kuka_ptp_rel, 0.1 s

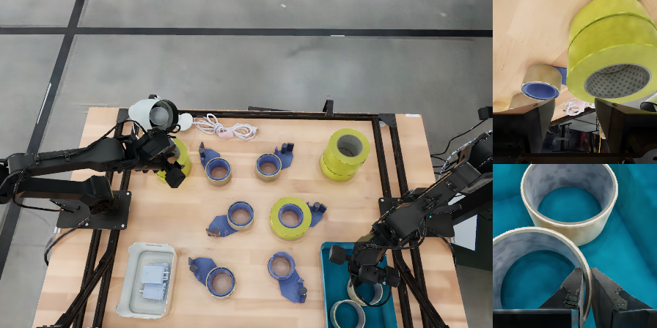R joints 40 73 21 -2 -19 -26, -213 -276 52, -59 24 -77, 35 94 3, 6. L joints 25 54 30 -32 -9 -15, 123 244 120, 37 -44 -82, 75 66 -1, 49. Camera -305 20 1040, 42 1 -91, 2 -100 0

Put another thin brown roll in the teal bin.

R: PTP_REL {A1 -0.13, A2 0.11, A3 0.05, A4 0.04, A5 -0.04, A6 -0.05}
R: GRIP(0.0)
L: PTP_REL {A1 -0.07, A2 0.01, A3 -0.03, A4 0.05, A5 0.01, A6 -0.07}
L: GRIP(48.2)
